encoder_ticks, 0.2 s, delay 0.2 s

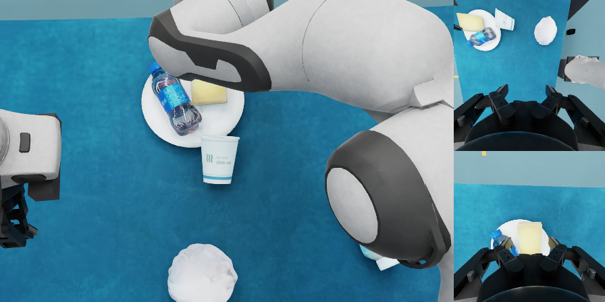R joints 7 38 16 -97 -14 132 -13, 632 -4 87, 0 0 -100, -4 -100 0, 85. L joints -1 -40 0 -154 0 112 46, 326 247 303, -3 0 -100, -100 2 3, 85. Camera 130 8 995, 32 -3 -95, -10 -99 0
2128,2483,2235,950,1887,3555,1903,85,2041,1595,2047,301,2050,3321,2567,85

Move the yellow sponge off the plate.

2133,2531,2226,957,1875,3590,1902,85,2041,1595,2047,301,2050,3321,2567,85
